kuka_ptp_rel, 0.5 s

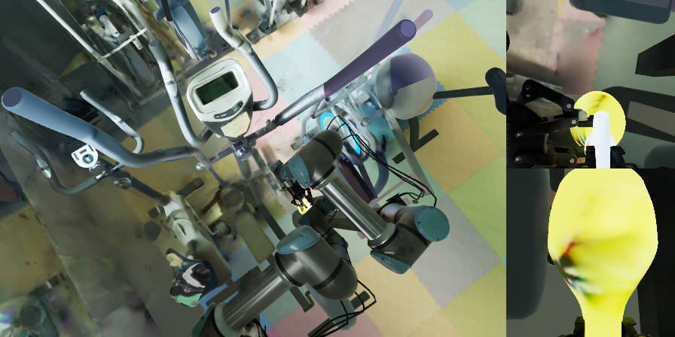R joints 98 -1 85 -101 -88 -179, 227 -209 606, -94 -11 -31, 11 -99 0, 32. L joints 9 -23 93 -160 -90 -180, 225 -212 692, 0 0 -100, -99 -15 0, 15. Camera 366 86 2074, 15 -11 -98, -58 -81 0

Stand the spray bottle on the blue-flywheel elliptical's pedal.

R: PTP_REL {A1 0.04, A2 -0.01, A3 0.06, A4 -0.15, A5 0.09, A6 0.07}
R: GRIP(0.0)
L: GRIP(37.8)
